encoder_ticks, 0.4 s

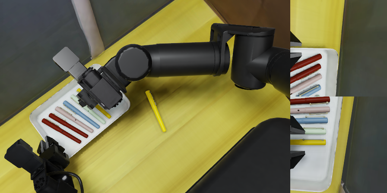R joints -38 -15 58 -88 -103 41 -71, 415 49 69, 31 17 -93, 17 -98 -12, 30. L joints 19 21 -1 -125 41 52 25, 382 230 53, 68 -6 -73, 3 -99 11, 11. Camera 169 37 857, 17 -14 -98, -63 -77 0
1617,1882,2710,1049,873,2520,1243,30,2266,2282,2037,629,2516,2637,2327,11

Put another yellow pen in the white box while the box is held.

1581,1841,2720,985,793,2505,1188,32,2266,2296,2029,632,2532,2624,2338,0
